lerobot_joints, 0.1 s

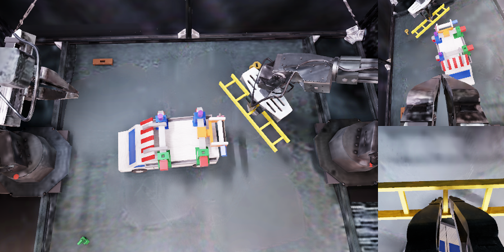R joints -22 -5 30 0 64 125, 109 -171 102, 0 0 -100, -84 -55 0, 5. L joints 20 -48 24 -12 70 33, 47 233 362, 5 -71 -70, -96 15 -22, 0. Camera -188 29 822, 34 -2 -94, -3 -100 1
{"right_j1.pos": -22.5, "right_j2.pos": -4.6, "right_j3.pos": 30.0, "right_j4.pos": 0.0, "right_j5.pos": 63.7, "right_j6.pos": 125.0, "right_grip.pos": 8, "left_j1.pos": 20.1, "left_j2.pos": -48.2, "left_j3.pos": 24.2, "left_j4.pos": -11.6, "left_j5.pos": 69.6, "left_j6.pos": 32.8, "left_grip.pos": 0}

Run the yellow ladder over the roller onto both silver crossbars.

{"right_j1.pos": -20.2, "right_j2.pos": -8.6, "right_j3.pos": 27.3, "right_j4.pos": -0.5, "right_j5.pos": 68.7, "right_j6.pos": 116.5, "right_grip.pos": 0, "left_j1.pos": 20.1, "left_j2.pos": -48.2, "left_j3.pos": 24.2, "left_j4.pos": -11.6, "left_j5.pos": 69.6, "left_j6.pos": 32.8, "left_grip.pos": 0}
